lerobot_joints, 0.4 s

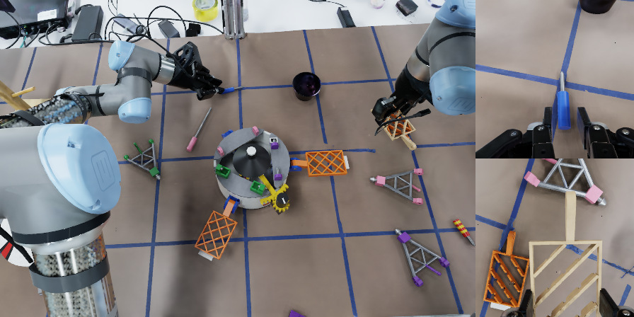R joints 76 -74 102 -118 -90 145, 578 -381 131, 0 -1 -100, -35 94 0, 65. L joints -89 -141 -79 -36 43 72, 776 60 38, 17 -72 -67, -97 -23 0, 28. Camera 171 -8 803, 42 2 -91, -4 -100 -4
{"right_j1.pos": 75.8, "right_j2.pos": -74.3, "right_j3.pos": 101.6, "right_j4.pos": -117.9, "right_j5.pos": -90.5, "right_j6.pos": 145.0, "right_grip.pos": 75, "left_j1.pos": -89.4, "left_j2.pos": -140.9, "left_j3.pos": -79.0, "left_j4.pos": -36.2, "left_j5.pos": 43.0, "left_j6.pos": 72.1, "left_grip.pos": 32}

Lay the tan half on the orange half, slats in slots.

{"right_j1.pos": 70.7, "right_j2.pos": -60.4, "right_j3.pos": 92.0, "right_j4.pos": -122.2, "right_j5.pos": -90.3, "right_j6.pos": 154.3, "right_grip.pos": 29, "left_j1.pos": -89.4, "left_j2.pos": -141.0, "left_j3.pos": -79.0, "left_j4.pos": -36.2, "left_j5.pos": 43.0, "left_j6.pos": 72.1, "left_grip.pos": 32}
